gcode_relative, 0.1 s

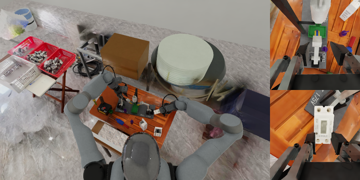R 545 -172 89, 26 41 -87, 85 33 41, 31. L 604 122 193, -7 -45 -89, -99 13 2, 47. Camera -110 4 1338, 57 3 -82, 3 -100 -2

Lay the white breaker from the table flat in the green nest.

T1 G91 G1 X-1.8 Y4.2 Z1.8 A0.7 B-1.0 C-0.2 S0.0
T2 G91 G1 X-1.5 Y0.7 Z3.4 A-0.5 B-0.1 C1.1 S48.5
